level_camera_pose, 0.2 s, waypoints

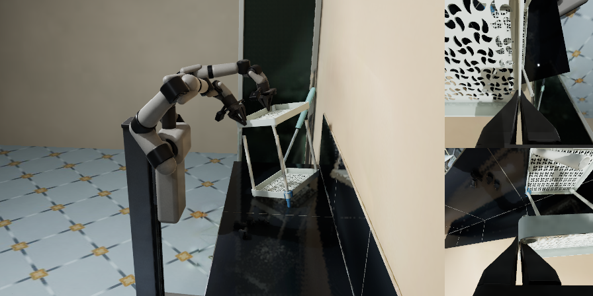R 95 543 1800, 57 76 -30, 55 -8 83, 4. L 219 550 2057, 24 97 -5, -80 23 55, 3. Base. Camera 925, 0 34 94, 100 0 0
R524636700557576470555492583004 L555638764524597495420523555003 B500500500

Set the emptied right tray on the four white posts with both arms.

R524636700557576470555492583000 L555638764523597495420522555000 B500510500
